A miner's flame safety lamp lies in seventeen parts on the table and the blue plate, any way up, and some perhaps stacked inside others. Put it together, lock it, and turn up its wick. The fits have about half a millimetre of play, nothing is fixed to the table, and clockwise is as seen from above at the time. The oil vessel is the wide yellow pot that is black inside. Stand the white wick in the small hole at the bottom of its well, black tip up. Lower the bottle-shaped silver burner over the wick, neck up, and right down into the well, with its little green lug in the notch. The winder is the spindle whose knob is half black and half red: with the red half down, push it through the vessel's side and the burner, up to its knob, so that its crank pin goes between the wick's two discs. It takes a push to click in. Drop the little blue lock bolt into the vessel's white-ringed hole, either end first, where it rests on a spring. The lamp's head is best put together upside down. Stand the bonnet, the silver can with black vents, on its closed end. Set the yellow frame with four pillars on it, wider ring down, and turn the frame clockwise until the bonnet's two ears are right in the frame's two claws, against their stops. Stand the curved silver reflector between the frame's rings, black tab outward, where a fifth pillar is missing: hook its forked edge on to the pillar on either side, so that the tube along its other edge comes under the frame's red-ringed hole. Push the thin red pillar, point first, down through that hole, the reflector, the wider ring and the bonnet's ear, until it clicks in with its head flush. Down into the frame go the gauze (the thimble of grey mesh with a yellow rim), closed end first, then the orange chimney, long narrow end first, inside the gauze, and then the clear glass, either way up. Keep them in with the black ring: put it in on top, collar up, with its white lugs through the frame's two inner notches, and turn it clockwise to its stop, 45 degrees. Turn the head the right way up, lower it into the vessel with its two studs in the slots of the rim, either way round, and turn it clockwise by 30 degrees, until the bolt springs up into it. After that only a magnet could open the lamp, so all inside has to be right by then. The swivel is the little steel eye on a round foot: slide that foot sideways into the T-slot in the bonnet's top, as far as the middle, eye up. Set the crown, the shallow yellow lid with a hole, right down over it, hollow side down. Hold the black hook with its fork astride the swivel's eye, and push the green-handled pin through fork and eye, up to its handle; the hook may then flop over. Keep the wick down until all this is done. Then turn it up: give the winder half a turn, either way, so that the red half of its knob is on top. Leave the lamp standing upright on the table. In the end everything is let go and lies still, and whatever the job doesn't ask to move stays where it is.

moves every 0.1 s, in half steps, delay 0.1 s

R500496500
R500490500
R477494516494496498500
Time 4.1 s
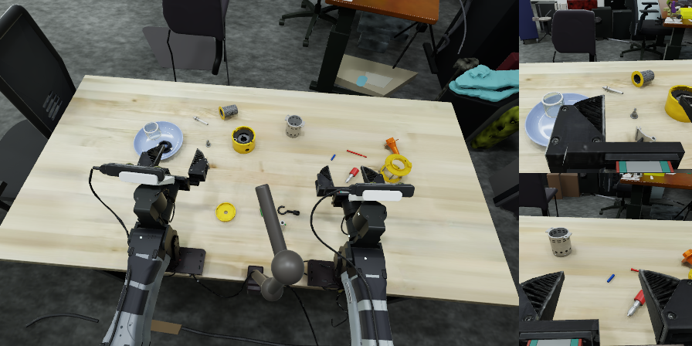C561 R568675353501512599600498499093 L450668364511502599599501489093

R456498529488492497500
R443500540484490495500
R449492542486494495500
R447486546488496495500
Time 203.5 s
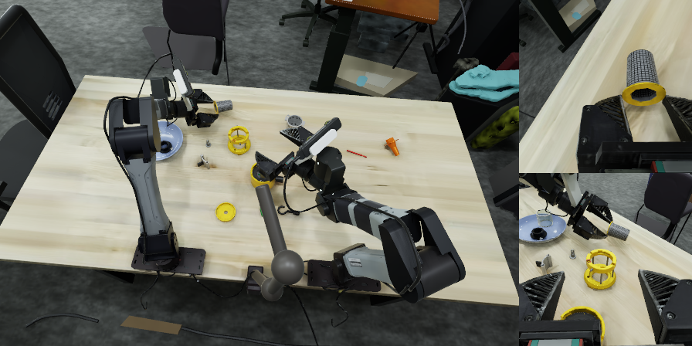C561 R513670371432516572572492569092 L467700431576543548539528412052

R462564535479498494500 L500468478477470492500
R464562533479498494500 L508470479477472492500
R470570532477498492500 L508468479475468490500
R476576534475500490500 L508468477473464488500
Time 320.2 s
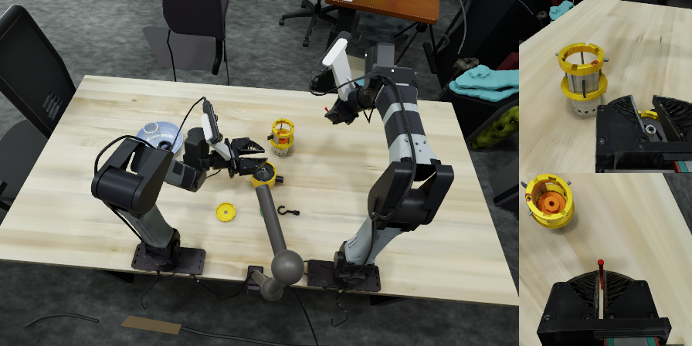C561 R556661392468582547557477579004 L511682369595517527527500404026

R379468463519500561500
R381470463517500561500
R385472460515498561500
R389476458513498561500
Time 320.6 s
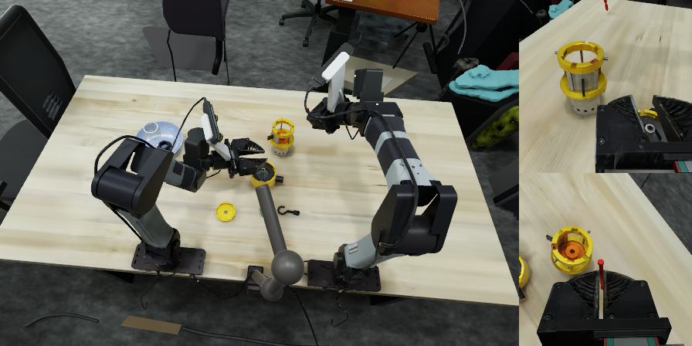C561 R541662391450562561564479574004 L511683368595517526527499404026

R395478462510500559500
R405482465508502554500
R432484469499502542500
R456496475494502529500
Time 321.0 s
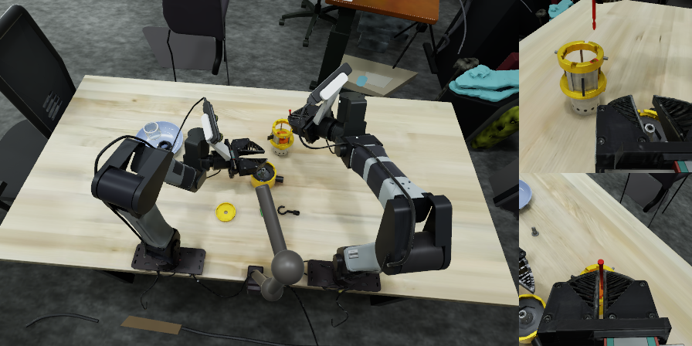C561 R528662389438539568569487571004 L511683368595517526527499404026

R471496486495504520500
R473496490497502514500
R477498492497500510500
R480500495499500508500
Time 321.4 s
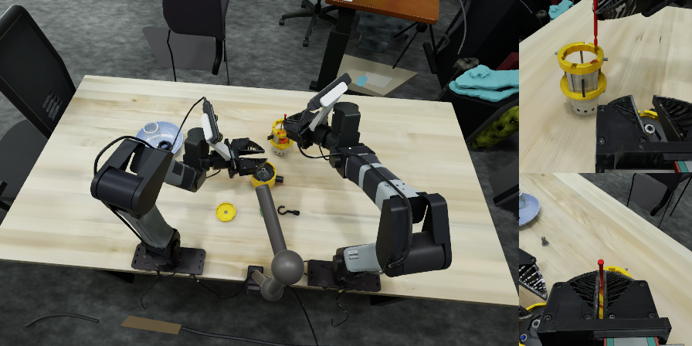C561 R526665388436535569572495569004 L511682368595517526527499404026

R478504498499500508500
R478510496498500506500
R478510496496498506500
R478504496498498506500
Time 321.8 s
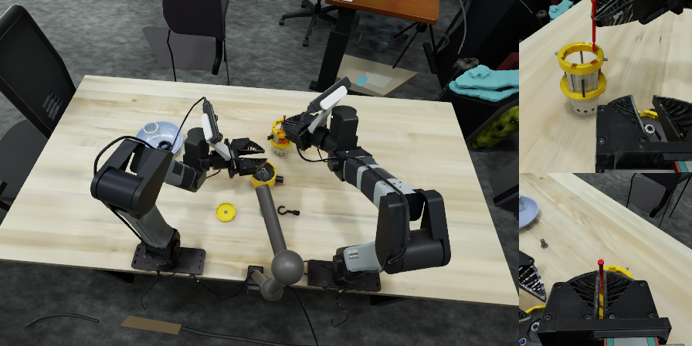C561 R525667388437533570573496568004 L511682368595517526527499404026

R480496495
R479492494
R479488494
R479488494
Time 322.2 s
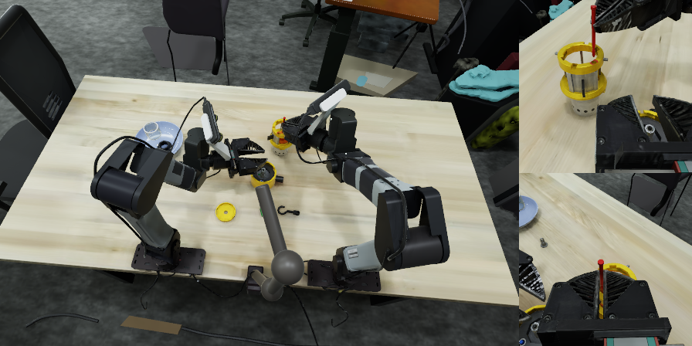C561 R525669388437533570573497568004 L511682368595517526527499404026

R479488494
R484488495
R492488499
R496488500
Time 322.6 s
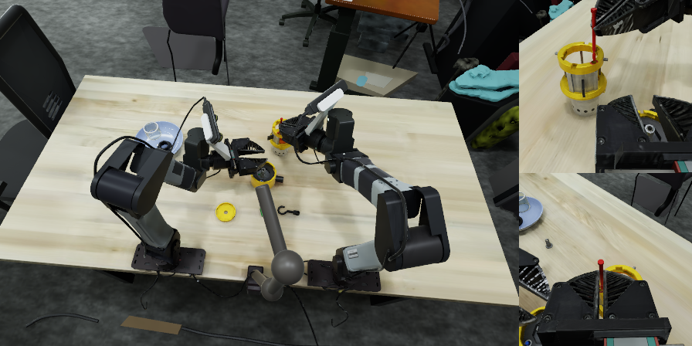C561 R523669388435533569572499569004 L511682368595517526527499404026

R498488502
R498488502
R500490502
R500490502
R500490502
R500490502
R500490502
R500490502
R500490502
R500490500
R500492500
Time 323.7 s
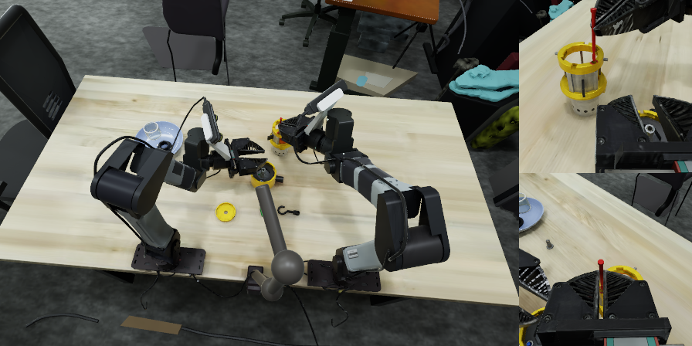C561 R523669388435533569573499569004 L511682368595517526527499404026

R500494500
hold
hold
hold
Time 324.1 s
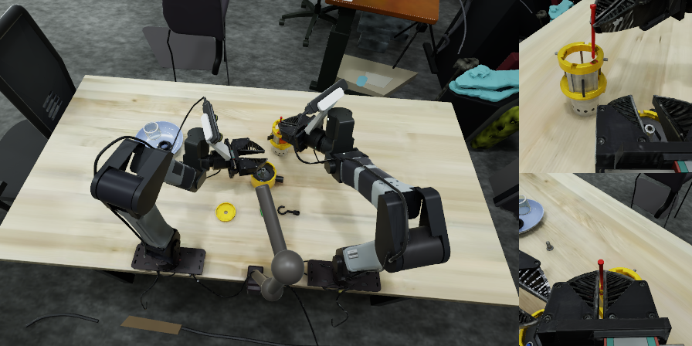C561 R523668388435532569573498569004 L511682368595517526527499404026

R500506500496502498500
R498510500494506498500
R498512500494506498500
R500512500494504498500
R504512500494504500500
R502510500
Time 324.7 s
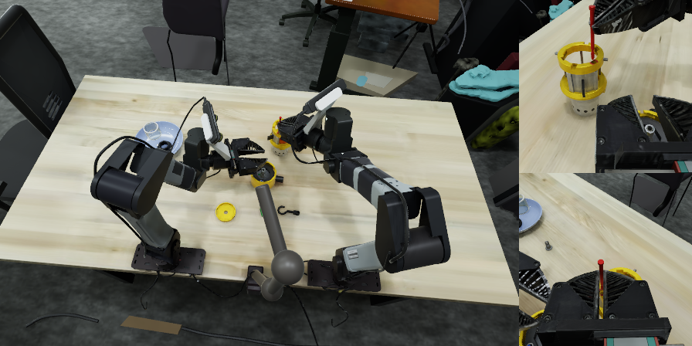C561 R522668388436533570573498568004 L511682368595517526527499404026

R502508500
R502508500
R500508498
R500508498
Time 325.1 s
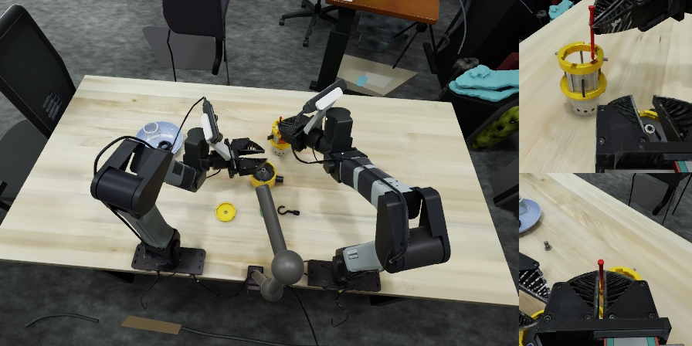C561 R522668388437534570574499567004 L511682368595517526527499404026

R500508498
R500506498
R500506498
R500504498
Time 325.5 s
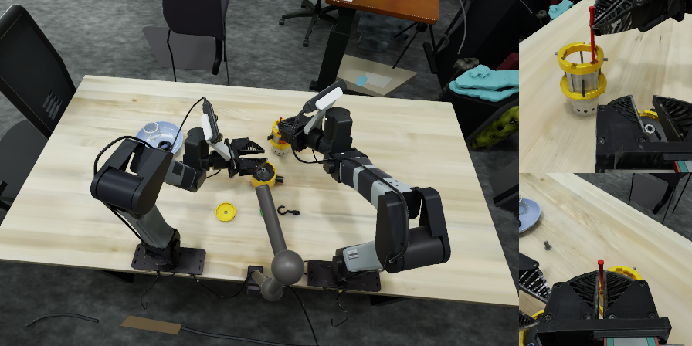C561 R522668388437534570574500567004 L511682368595517526527499404026

R500504498
R500504498
R500504498
hold
R500504498
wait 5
R500504500
hold
hold
R500506498
R500508498498500498500
R498508498
R498504500
hold
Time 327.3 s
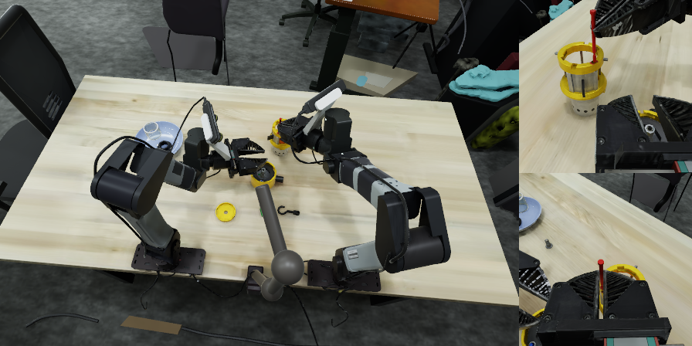C561 R522669387437535569574500567004 L511682368595517526527499404026

hold
hold
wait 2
R504498504
R506496506502502500500
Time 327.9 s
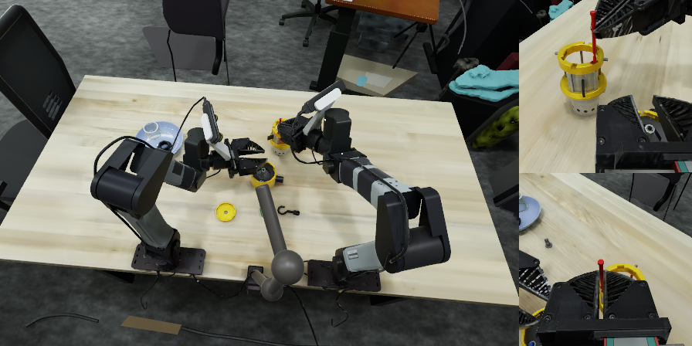C561 R522670387437535570574500567004 L511682368595517526527499404026

R506496506
R506496506
R506496506
R506496506
R506496506
R504496506
R502498504
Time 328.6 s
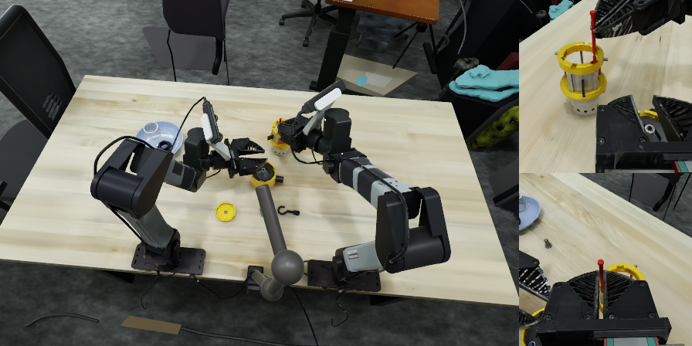C561 R522669388438535570575500567004 L511682368595517526527499404026

R502498502
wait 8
R502504502
R500510504498500500500
R500516502494500498500
R498522502492500499500
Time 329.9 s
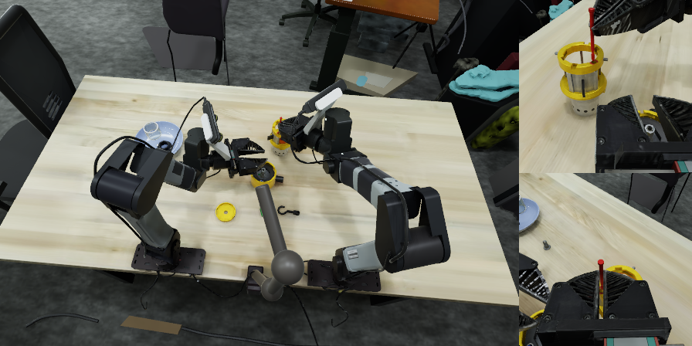C561 R523669388438535570575500566004 L511682368595517526527499404026

R498520502494500498500
R498518502
R500520504494500498500
R500522504494500498500
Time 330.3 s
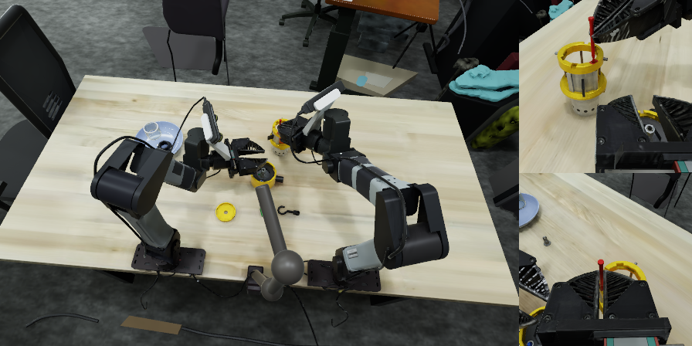C561 R522672388438537569575501567004 L511682368595517526527499404026

R500516502
R500510502
R500498500
R500488500502500500500
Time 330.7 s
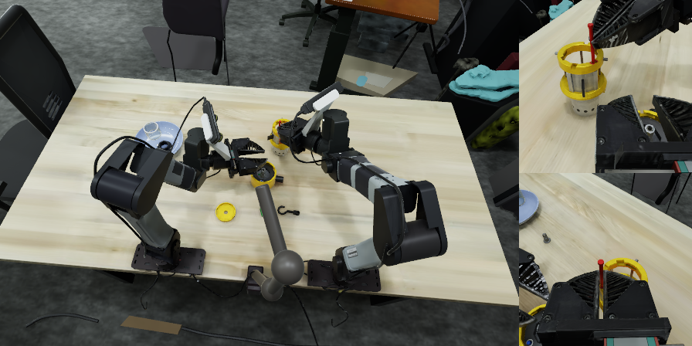C561 R522673388438538568574502567004 L511682368595517526527499404026

R500488500
R502488500
R500486500
R500486500
R500486500
R500486500
R500486500
R500486500
R500488502
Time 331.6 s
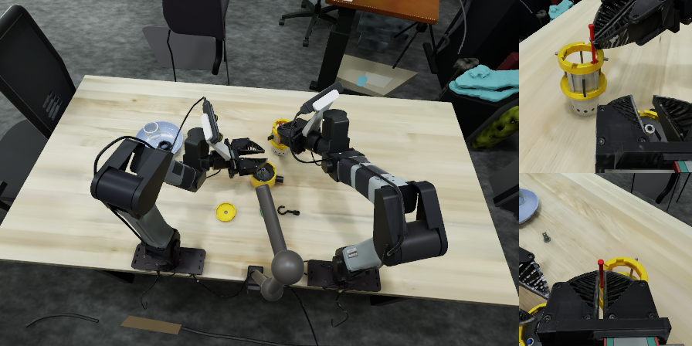C561 R522673388438538568575502567004 L511682368595517526527499404026

R500488502
R500494502
R500494502
R500496502
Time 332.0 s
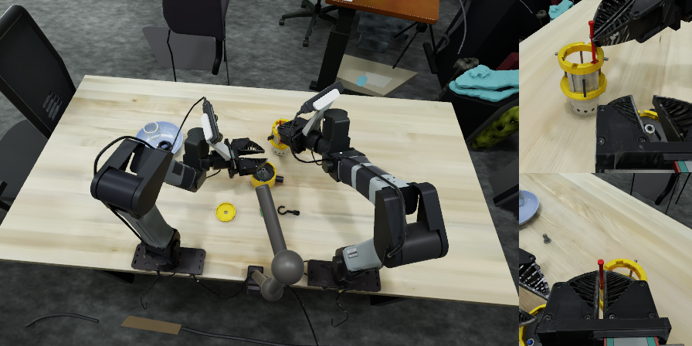C561 R522672388438538569575502567004 L511682368595517526527499404026

R500496502
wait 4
R500510500
R500518500
R500522500
R500538496
R502550494492500499500
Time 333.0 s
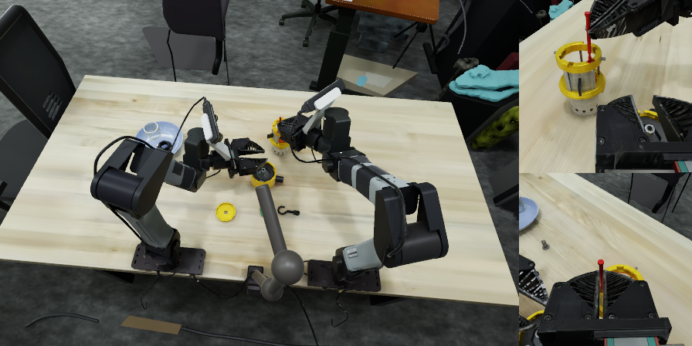C561 R522670389437534570574499567004 L511682368595517526527499404026

R501560492490500499500
R501572488486500497500
R499580486484500497500
R499578486484500497500
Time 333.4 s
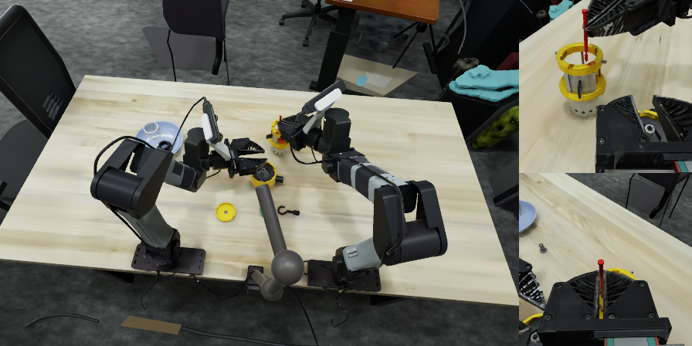C561 R522670390437532571575498567004 L511682368595517526527499404026

R499572486484500497500
R499566486484500497500
R499558486486500497500
R499556486486500497500
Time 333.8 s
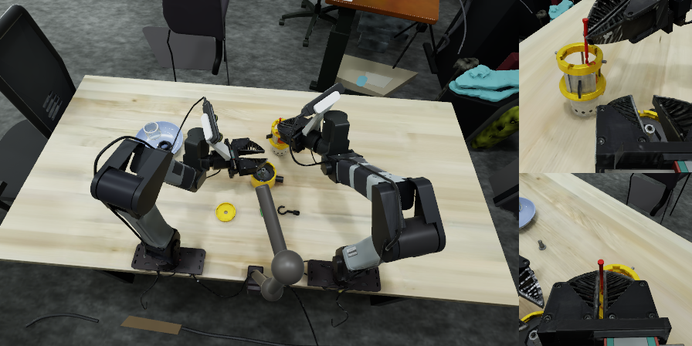C561 R522672390438532571575498567004 L511682368595517526527499404026

R499556486486500497500
R499556486486500497500
R499548488488500499500
R497528492494500500500
R495512492
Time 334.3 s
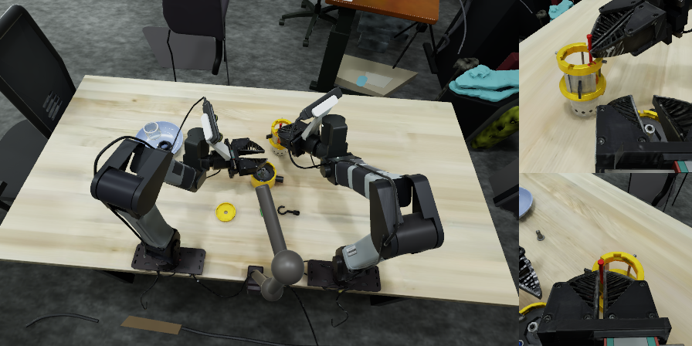C561 R523678389439536570575500566004 L511682368595517526527499404026

R496506494
R498502496
R498502496
R498502496
R496500498
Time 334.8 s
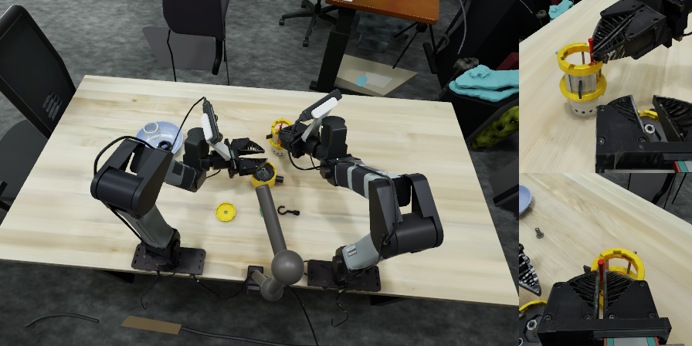C561 R523679389439537570575500566004 L511682368595517526527499404026

R496498498
hold
hold
hold
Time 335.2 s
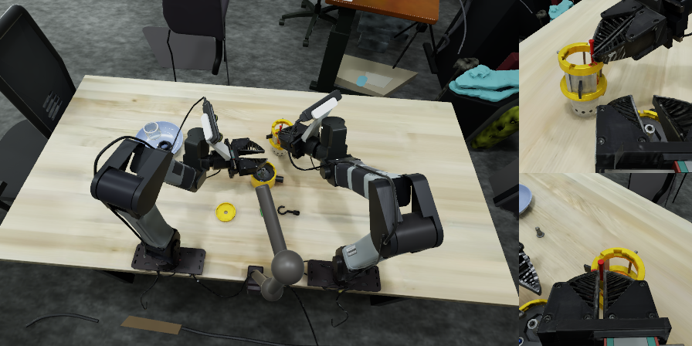C561 R523679389439537570575501566004 L511682368595517526527499404026

hold
hold
hold
hold
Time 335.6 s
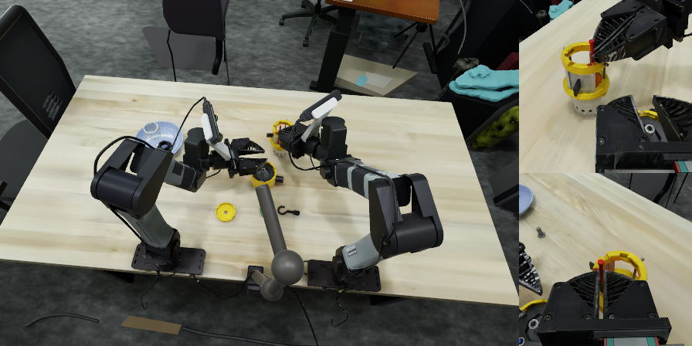C561 R523679389438537570575501566004 L511682368595517526527499404026

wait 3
R500482500504500500500
R500466498508500501500
R502448496514500501500
R501432492518500503500
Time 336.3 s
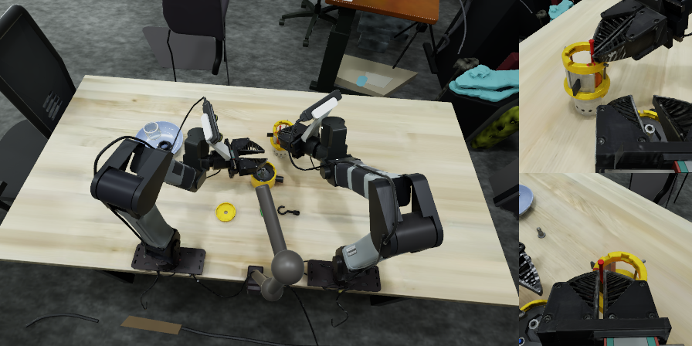C561 R523679388438537570575501566004 L511682368595517526527499404026

R493424486520496503500
R485430481518494503500
R485434481516500503500
R487434483516504503500
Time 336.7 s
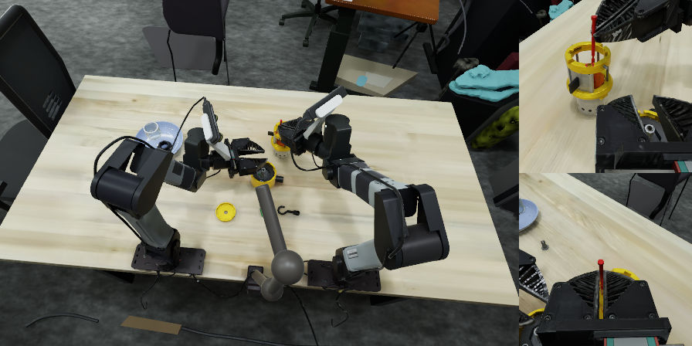C561 R522670387437530572574497567004 L511682368595517526527499404026

R493444486510516503500
R504462496504530504500
R509464507498540506500
R515460517499550508500
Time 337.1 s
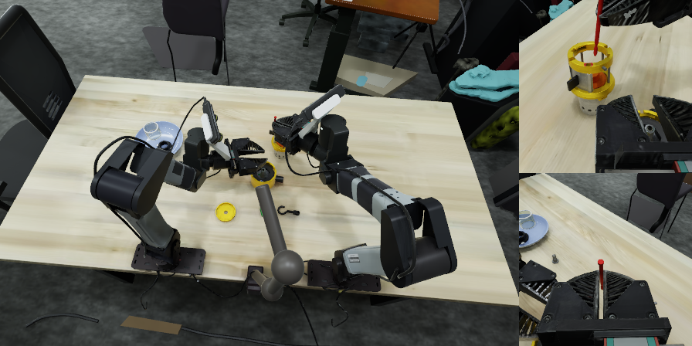C561 R517663384437525574575496566004 L511682368595517526527499404026

R526472520494556506500
R531480518492560507500
R538486523496550504500
R538482527500538502500
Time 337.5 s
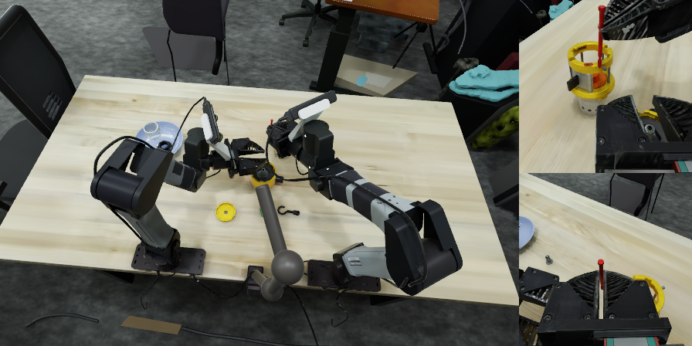C561 R516666383451531582586501551004 L511682368595517526527499404026

R536484525502528500500
R526488522502520498500
R517492519502516498500
R515494519502514498500
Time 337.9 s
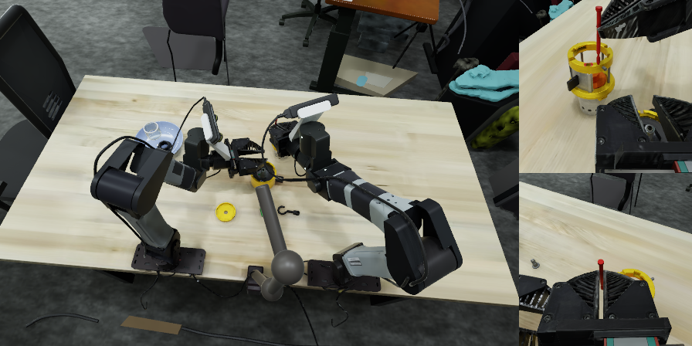C561 R519667385460533586591502542004 L511682368595517526527499404026

R513494517502512498500
R511492517502512498500
R511486515504510498500
R509480513504510498500
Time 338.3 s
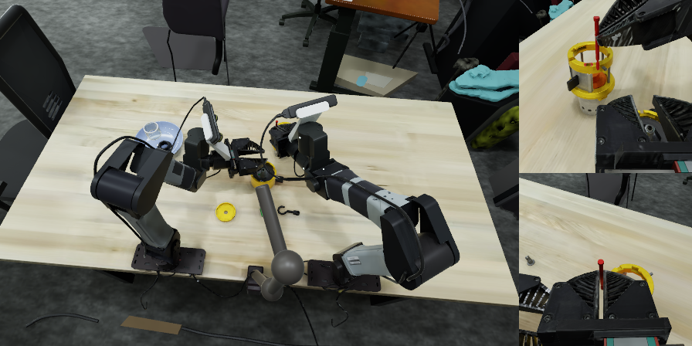C561 R520670385462535586592502540004 L511682368595517526527499404026

R509476513506508500500
R509474513506508500500
R509476513506508500500
R509474513506508500500
R507478512506508500500
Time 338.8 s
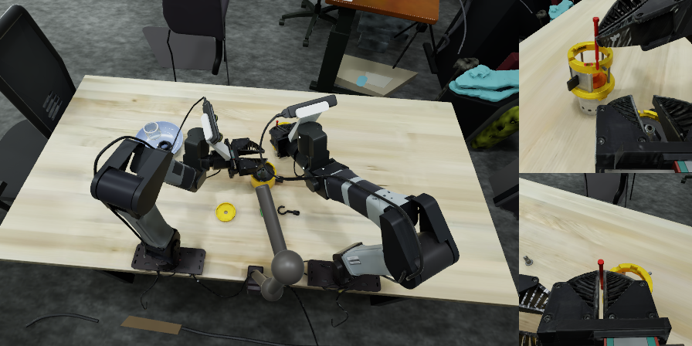C561 R520670386463535586592502539004 L511682368595517526527499404026

R505484508504506500500
R502494502
R502496500
hold
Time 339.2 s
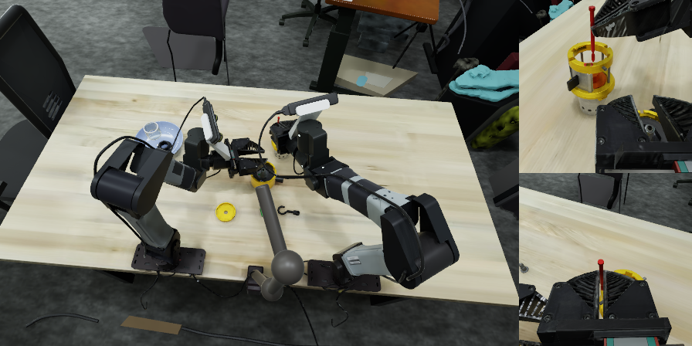C561 R521668387466534588593501536004 L511682368595517526527499404026

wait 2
R498500504
R501500510
R501502510
R501506508
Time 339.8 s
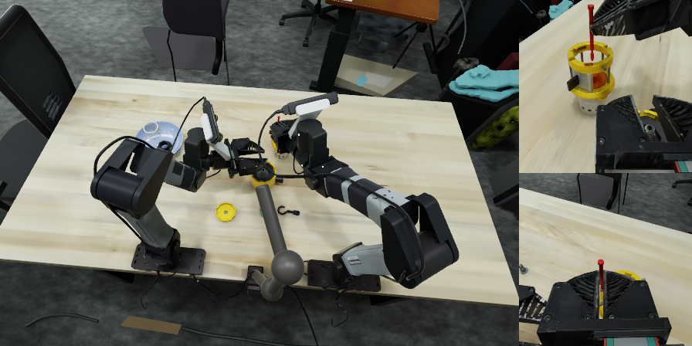C561 R521667388466534588594501535004 L511682368595517526527499404026

R500504506
R500502506
R502500506
R502500504
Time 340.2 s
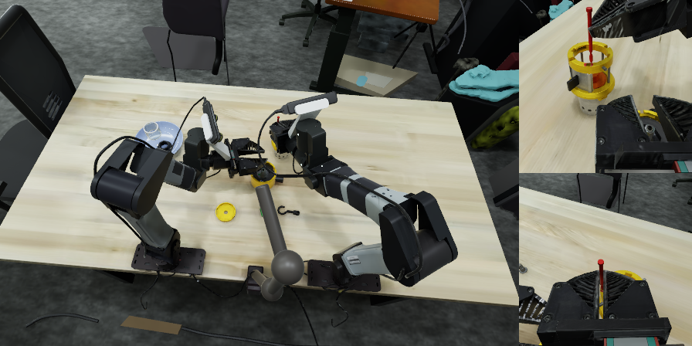C561 R521668388466534588594501535004 L511682368595517526527499404026

hold
hold
hold
R502502502
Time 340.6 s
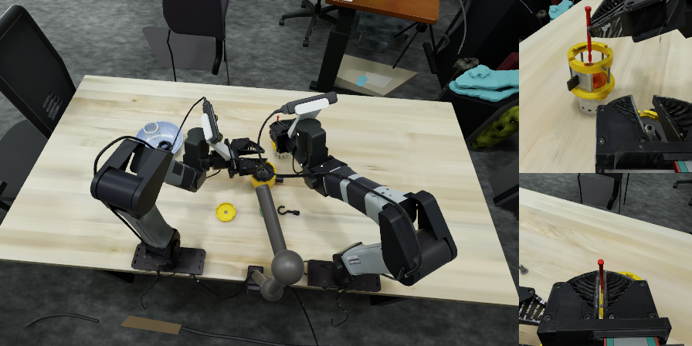C561 R520668388466534588593501536004 L511682368595517526527499404026

hold
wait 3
R502500502502502500500
R502500504
R504504504
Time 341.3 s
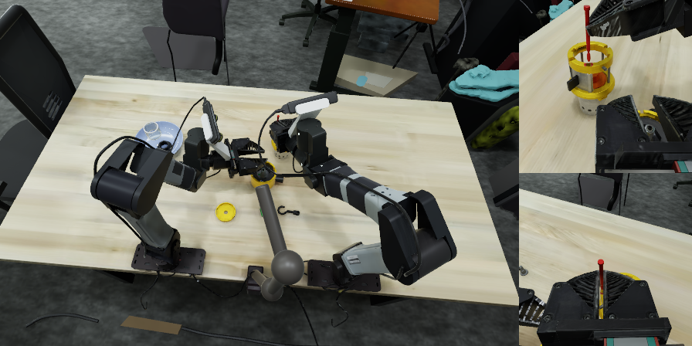C561 R520667389466533588593501536004 L511682368595517526527499404026

R504506502
R504504500
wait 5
R500508500
R500514500496500500500
